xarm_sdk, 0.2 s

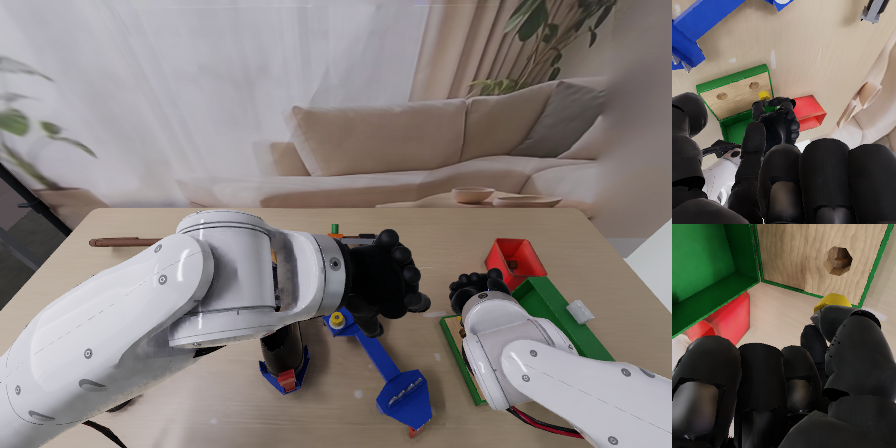R 422 -260 99, 7 4 -100, -92 40 -4, 6, tips -2 -143 196, 13 -153 193, -4 -124 119, -5 -129 104, 21 -117 96. L 345 -81 253, -17 -18 -97, 60 -80 5, 39, tips -24 134 205, 0 175 196, -4 128 108, 4 136 94, 15 128 80. Camera 161 -10 622, 70 1 -72, 0 -100 -1
right.set_servo_cartesian([422.4, -260.3, 98.7, -177.4, 3.8, -113.4])
right.set_gripper_position(60)
right.move_thumb(-1.7, -142.9, 195.7)
right.move_index(13.5, -152.7, 193.4)
right.move_middle(-3.9, -123.5, 119.5)
right.move_ring(-4.8, -129.0, 103.9)
right.move_little(20.6, -117.4, 96.4)
left.set_servo_cartesian([344.6, -81.0, 252.7, 177.3, 14.2, 36.1])
left.set_gripper_position(355)
left.move_thumb(-23.7, 133.6, 204.7)
left.move_index(-0.4, 175.4, 196.3)
left.move_middle(-3.9, 127.5, 107.7)
left.move_ring(4.4, 136.1, 94.1)
left.move_little(14.7, 128.0, 80.0)

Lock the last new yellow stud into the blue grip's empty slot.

right.set_servo_cartesian([431.3, -222.9, 125.7, -172.3, 11.6, -109.2])
right.set_gripper_position(0)
right.move_thumb(-1.8, -142.8, 195.7)
right.move_index(13.4, -152.9, 193.5)
right.move_middle(-3.8, -123.5, 119.6)
right.move_ring(-4.7, -128.9, 104.0)
left.set_servo_cartesian([354.9, -72.0, 300.1, 175.6, 21.1, 38.1])
left.set_gripper_position(387)
left.move_thumb(-23.6, 133.6, 204.7)
left.move_index(-0.3, 175.3, 196.3)
left.move_little(14.8, 128.0, 80.1)
